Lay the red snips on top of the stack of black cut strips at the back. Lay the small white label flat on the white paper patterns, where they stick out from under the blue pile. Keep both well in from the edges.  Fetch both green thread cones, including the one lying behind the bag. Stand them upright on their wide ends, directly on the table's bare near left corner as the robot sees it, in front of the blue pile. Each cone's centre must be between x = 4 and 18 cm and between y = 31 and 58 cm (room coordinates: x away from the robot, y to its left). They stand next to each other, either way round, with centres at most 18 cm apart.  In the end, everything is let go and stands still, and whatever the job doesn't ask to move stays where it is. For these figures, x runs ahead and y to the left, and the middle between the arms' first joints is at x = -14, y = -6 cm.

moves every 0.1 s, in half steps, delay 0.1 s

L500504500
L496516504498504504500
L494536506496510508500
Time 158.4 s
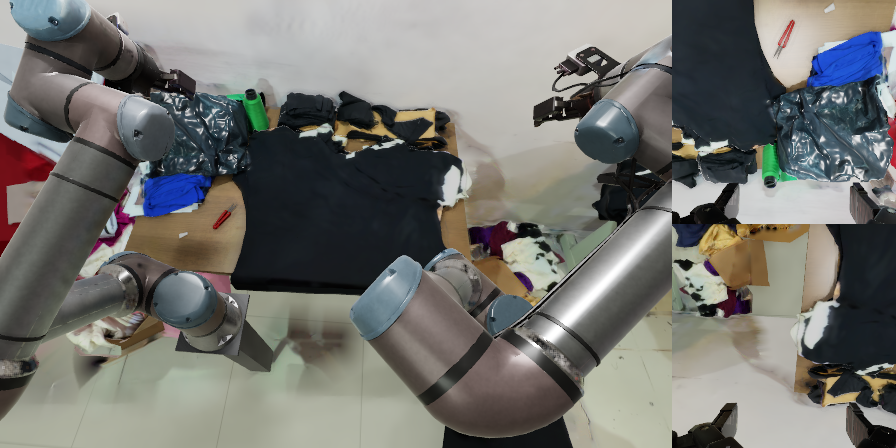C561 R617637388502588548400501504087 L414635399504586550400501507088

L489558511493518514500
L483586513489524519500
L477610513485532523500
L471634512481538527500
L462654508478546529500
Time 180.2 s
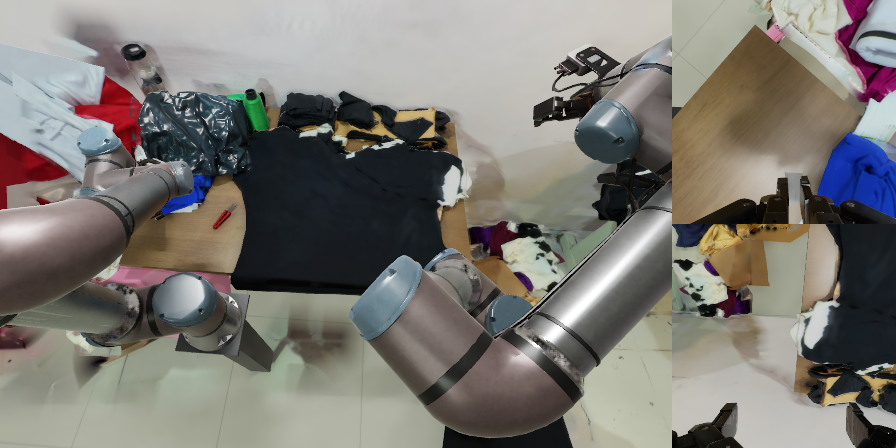C561 R617637388502588548400501504087 L372726377500600500437500578012

L453434523500466500490
L473462512500480500490
L486480505500490500490
L494490502
L498496500
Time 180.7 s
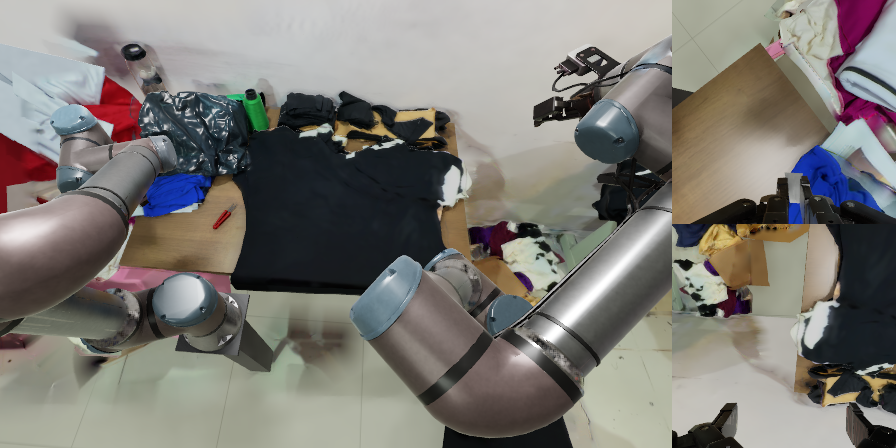C561 R617637388502588548400501504087 L366716381500600500425500566012

hold
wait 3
L496504504500496500490
L481512515500482500490
L460524530500462500490
L437540548500440500490
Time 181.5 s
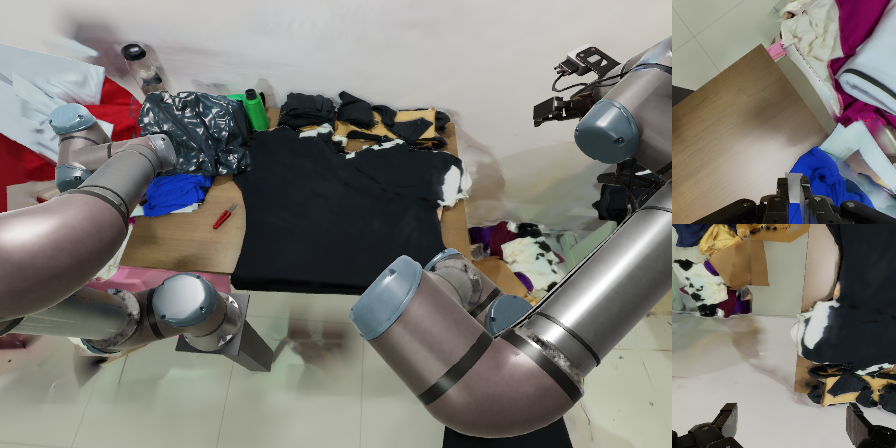C561 R617637388502588548400501504087 L365716381500600500423500563012

L415554559500422500490
L401568564500410500490
L397576560500408500490
L403576552500414500490
L422564538500432500490
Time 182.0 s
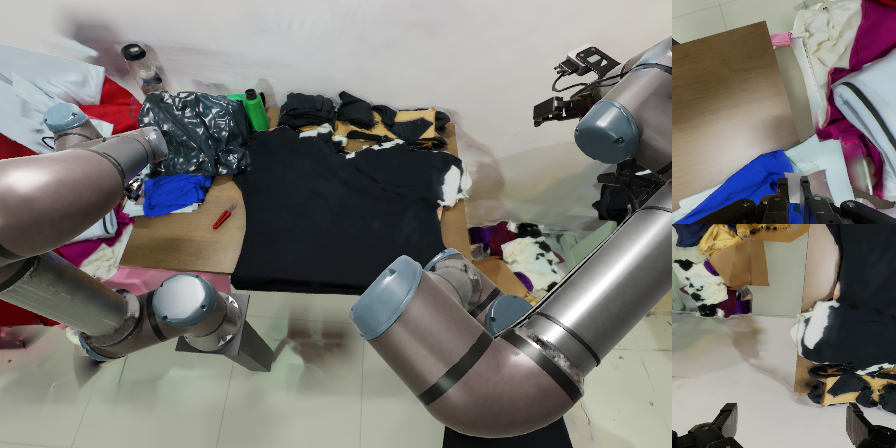C561 R617637388502588548400501504087 L353724389500600500404500529012

L447546525500454500490
L469528514500474500490
L484516507500486500490
L492508504500494500490
L496504502
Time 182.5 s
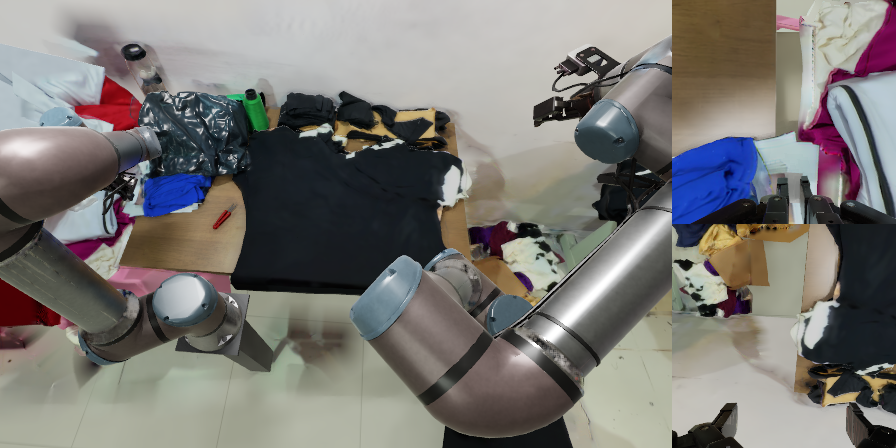C561 R617637388502588548400501504087 L345730393500600500400500506012

hold
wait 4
L500506500
L500512500
L500518500
L500522498
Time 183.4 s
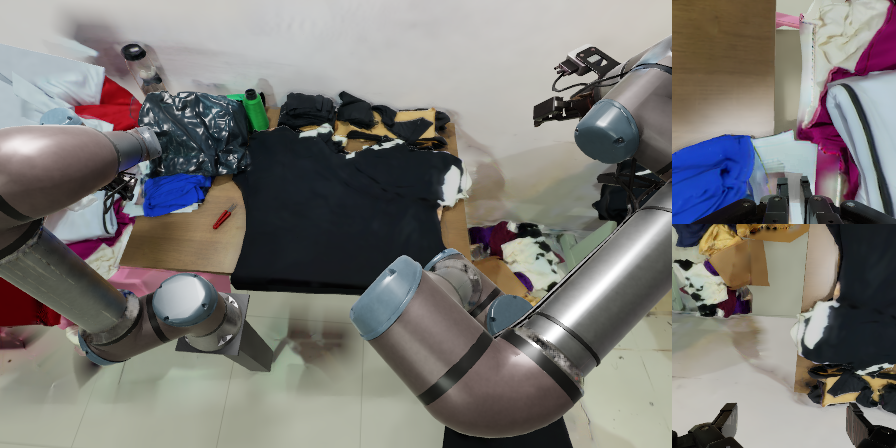C561 R617637388502588548400501504087 L344731394500600500400500505012

L500524498
L500522498
L500520498
L502518498
L502516498
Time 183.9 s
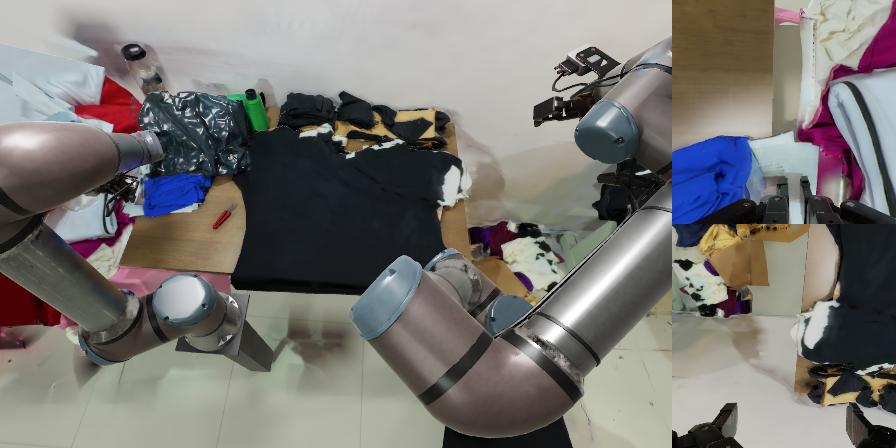C561 R617637388502588548400501504087 L344734394500600500400500505012

L502516498
L502514498
L502512498
L500512498
L500510498
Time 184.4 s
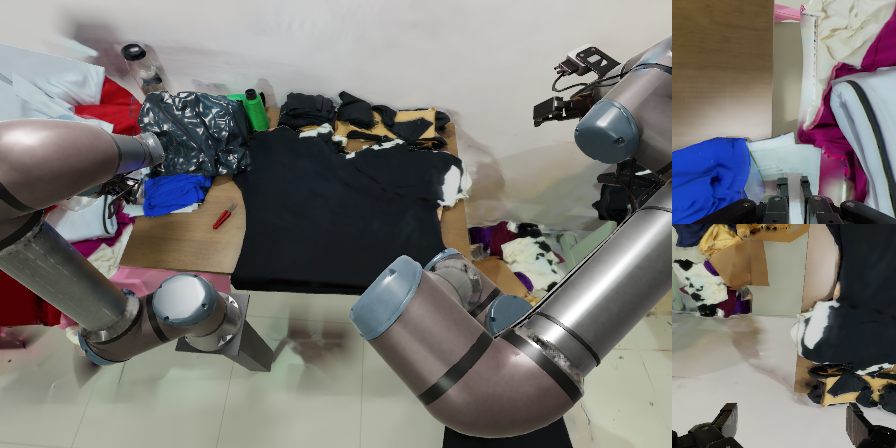C561 R617637388502588548400501504087 L344736394500600500400500505012

L500510498
L500510498
L502510498
L502510498
L502510498
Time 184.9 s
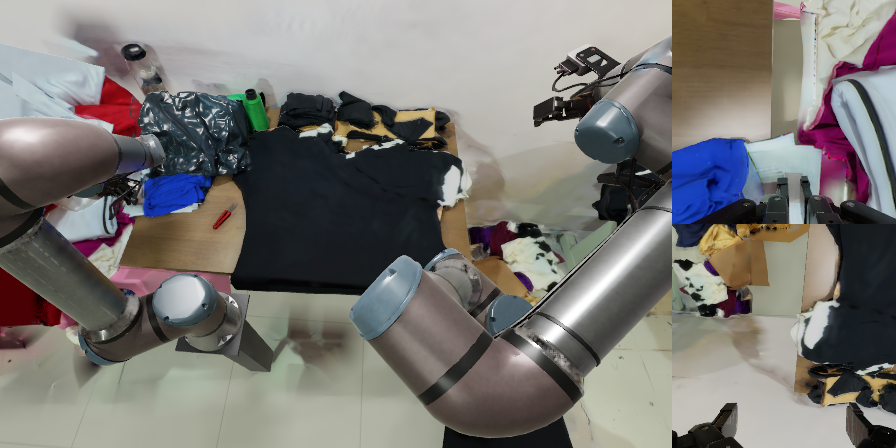C561 R617637388502588548400501504087 L344737394500600500400500505012

L502510498
L502510498
L502510500
L502508500
L500506500
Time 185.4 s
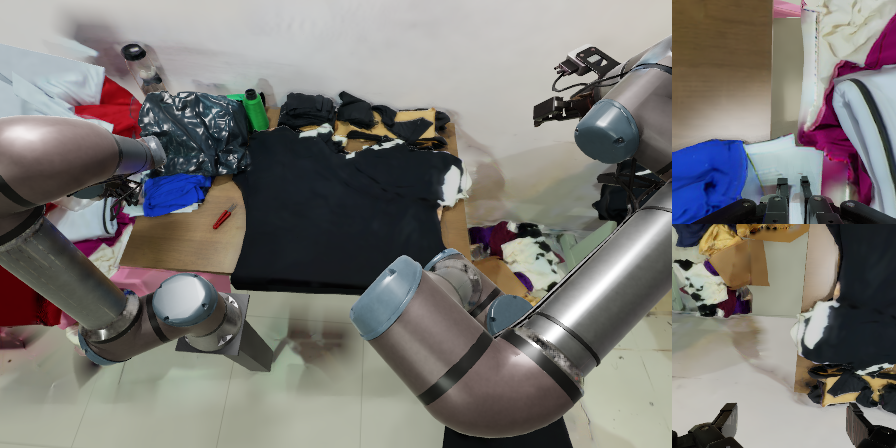C561 R617637388502588548400501504087 L344739393500600500400500505012

L502504498
L502502498
hold
hold
L502500500500500500514
L500500500500500500510
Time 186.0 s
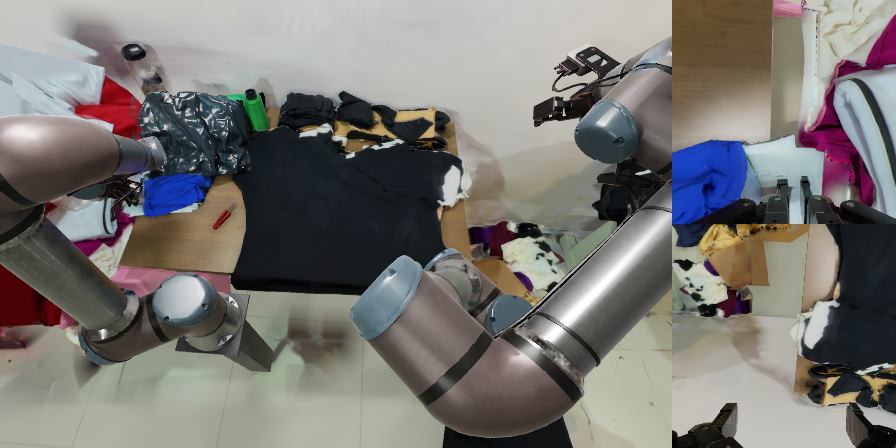C561 R617637388502588548400501504087 L344739393500600500400500505012

L500500500500500500510
L500498500500500500510
hold
hold
hold
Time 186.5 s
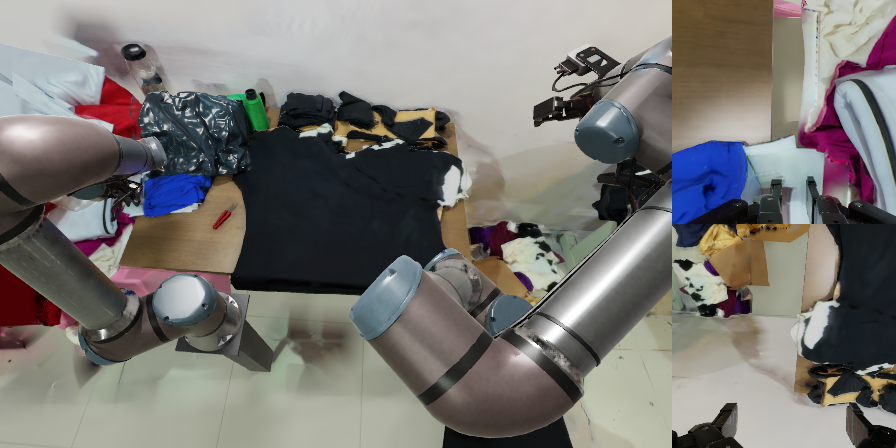C561 R617637388502588548400501504087 L344739393500600500400500505021

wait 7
L514466499500508500522
L528434496500518500522
L552420493500532500522
L572416490500544500522
L587422487500554500509
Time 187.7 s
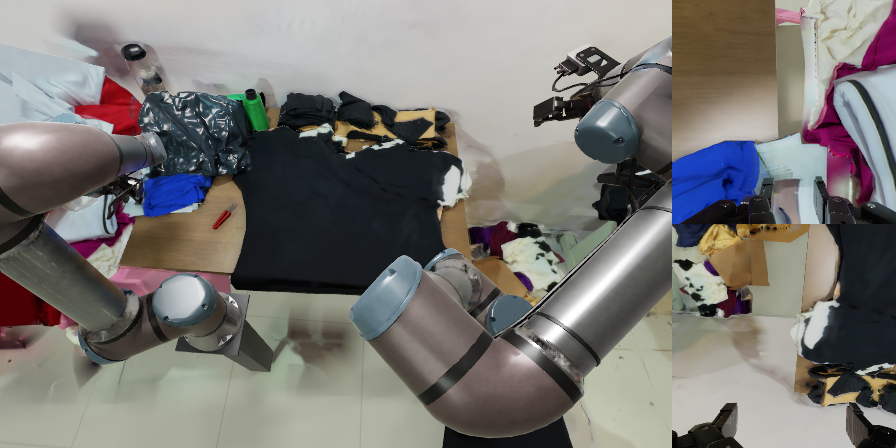C561 R617637388502588548400501504087 L347733393500600500401500511039

L597430485500560500500
L601434484500562500500
L603436482500564500500
L579452486498548500500
L553468489498534500500
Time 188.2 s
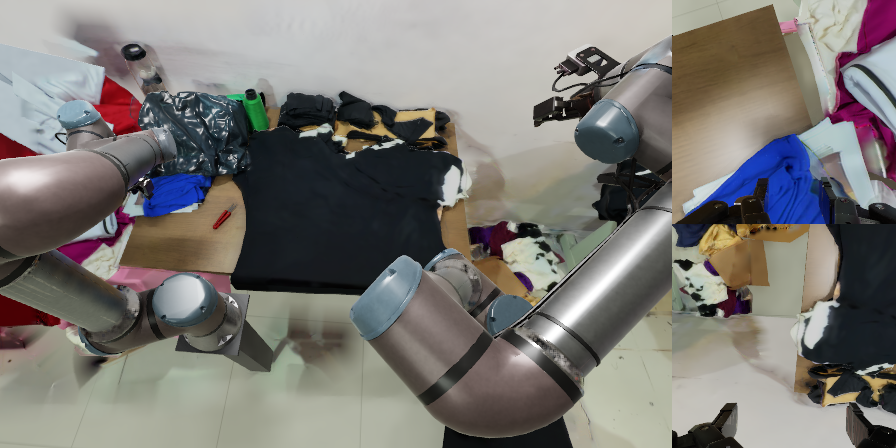C561 R617637388502588548400501504087 L361722391500600500408500540044

L530484492498518500500
L514494495500510500500
L506498496
L504500498
hold
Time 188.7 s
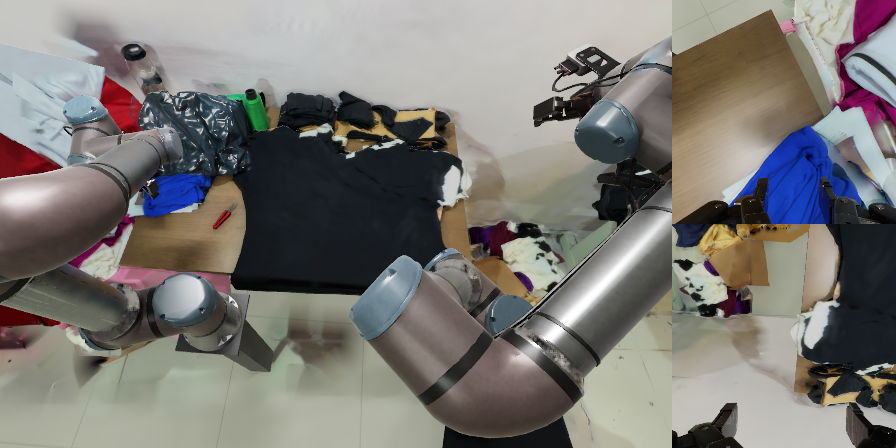C561 R617637388502588548400501504087 L366719390500600500414500550044

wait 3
L512502501
L548508505
L599516508
L653524505
L696534495
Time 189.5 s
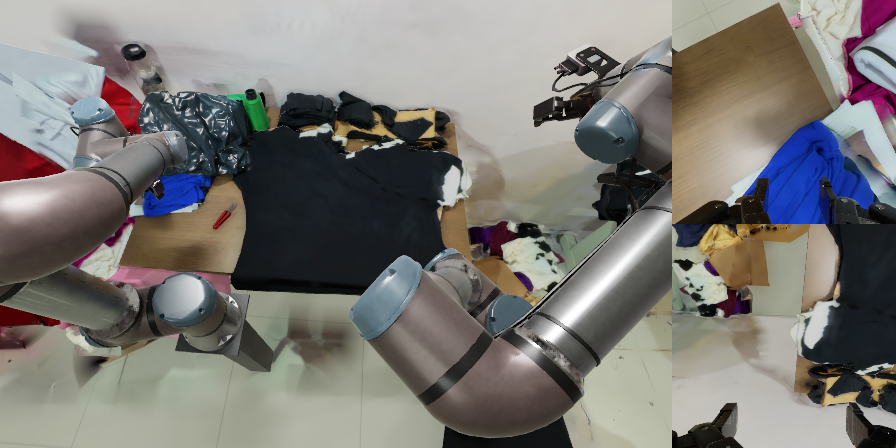C561 R617637388502588548400501504087 L372720391500600500414500551044

L721542478
L726546461
L711546446
L677542442
L631534449
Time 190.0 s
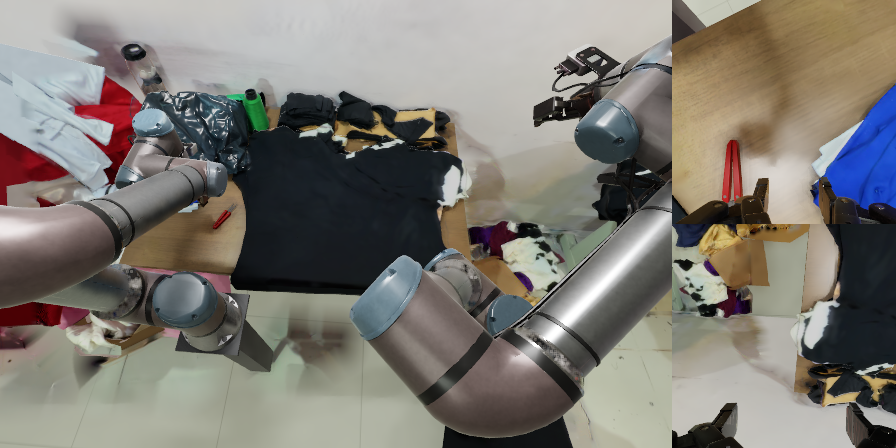C561 R617637388502588548400501504087 L404726388500600500414500551044

L584524463
L549514477
L525508487
L512504493
L506502498
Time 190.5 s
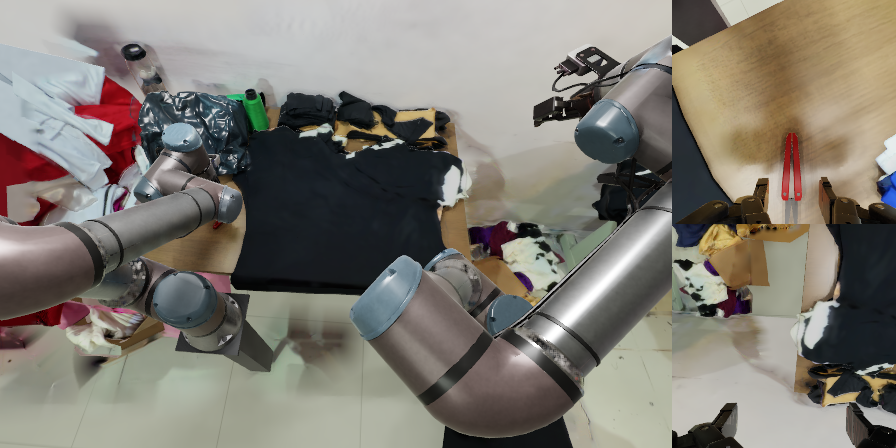C561 R617637388502588548400501504087 L417729382500600500414500551044

hold
hold
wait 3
L498508502
L498516502
L498522504
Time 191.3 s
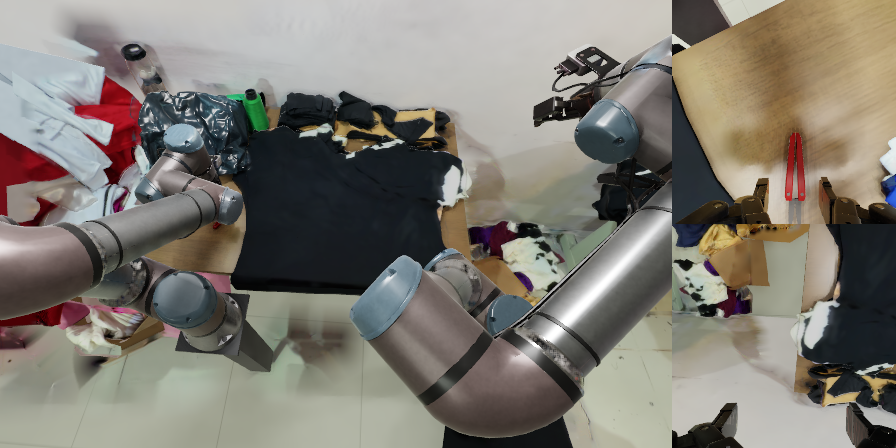C561 R617637388502588548400501504087 L417730382500600500414500551044

L498524502
L498524502
L498524502
L498522502
L498520502
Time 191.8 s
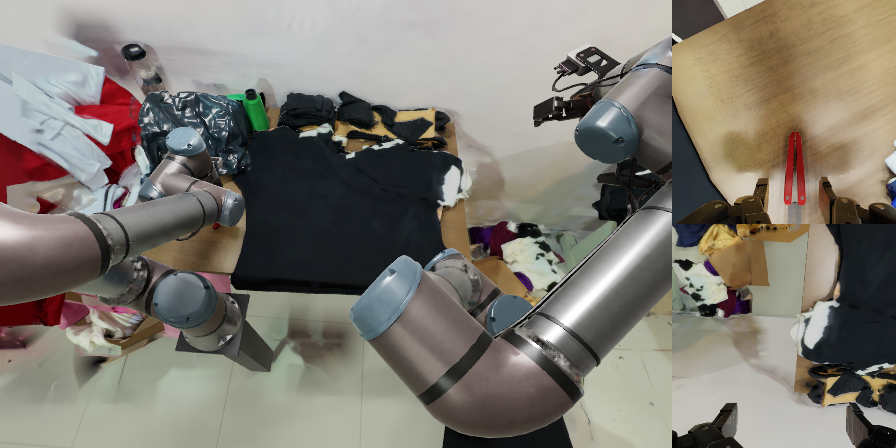C561 R617637388502588548400501504087 L417733383500600500414500551044

L500520502
L500518502
L500516502
L500514500
L498512500
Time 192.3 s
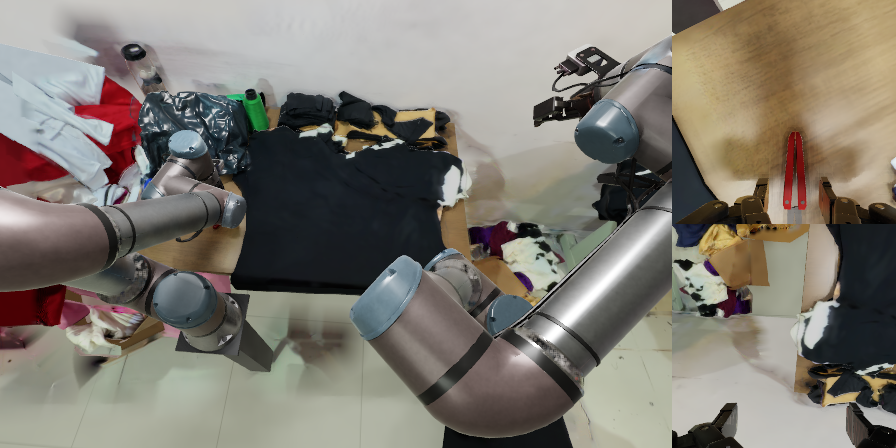C561 R617637388502588548400501504087 L417736383500600500414500551044

L498510500
L498510500
L498510500
L498510500
L500510500
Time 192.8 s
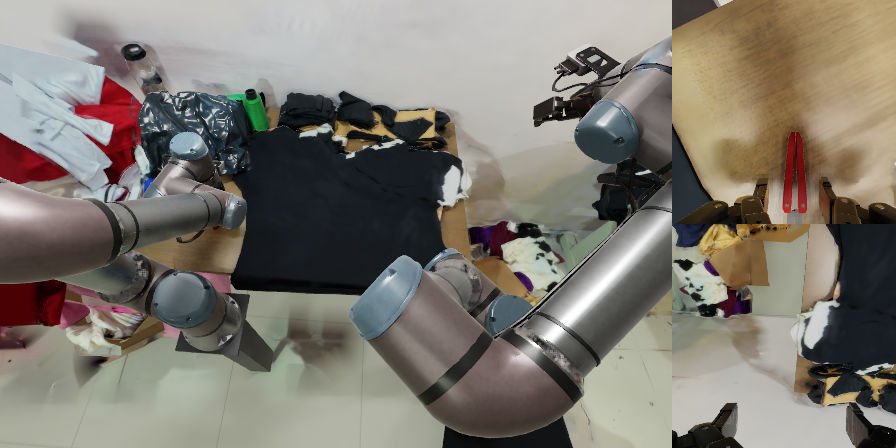C561 R617637388502588548400501504087 L417737383500600500414500551044

L500508500
L500508502
L500508502
L500508502
L498510500
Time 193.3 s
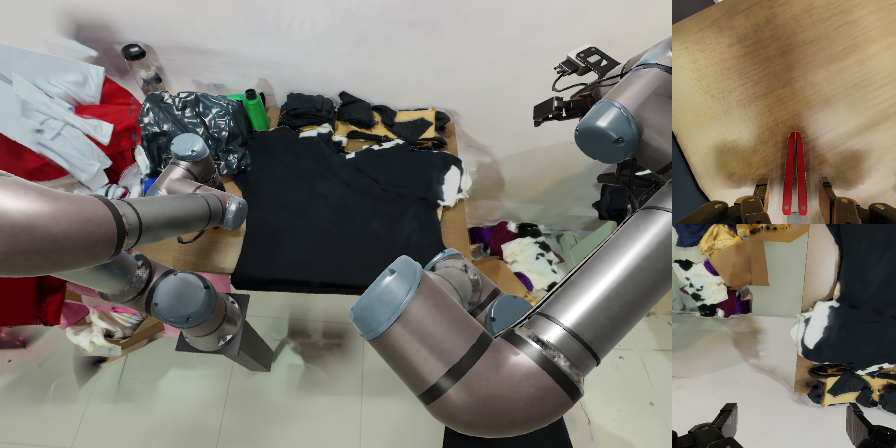C561 R617637388502588548400501504087 L417739384500600500414500551044

L498508500
L498506500
L498504500
hold
hold
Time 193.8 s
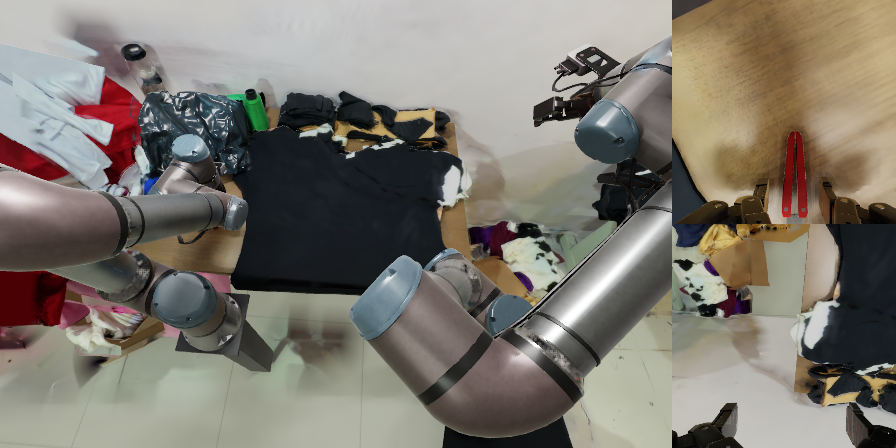C561 R617637388502588548400501504087 L417740384500600500414500551044

hold
hold
hold
L500500500500498500460
L500500500500498500460
L500500500500498500460
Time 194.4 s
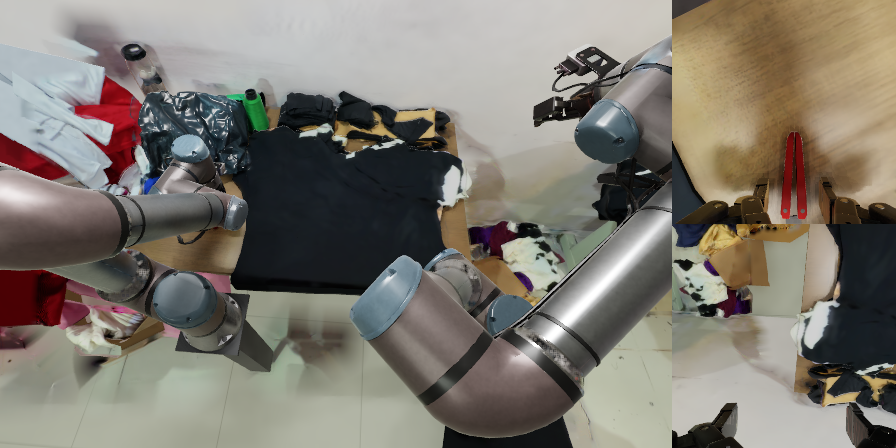C561 R617637388502588548400501504087 L417740384500600500414500551044

hold
L500500500500500500470
L500500500500500500484
L500500500500500500486
L500500500500500500486
